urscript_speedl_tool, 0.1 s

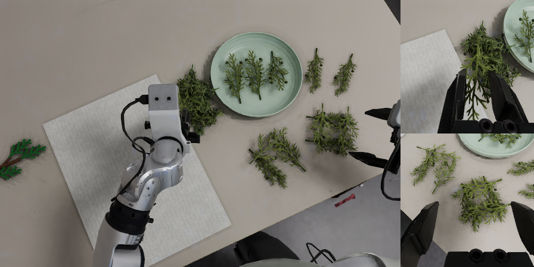R 302 822 251, -73 58 35, 44 1 90, 82. L -44 836 301, 8 63 77, 100 -5 -6, 25. Camera 926, 0 96 29, 100 0 0

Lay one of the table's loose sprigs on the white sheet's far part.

speedl(in_tool([0.000, 0.000, 0.000, 0.00, 0.00, 0.00]), a=5) # right
rq_move(0) # right
speedl(in_tool([-0.017, -0.140, 0.045, 0.43, -0.03, -0.32]), a=5) # left
rq_move(255) # left
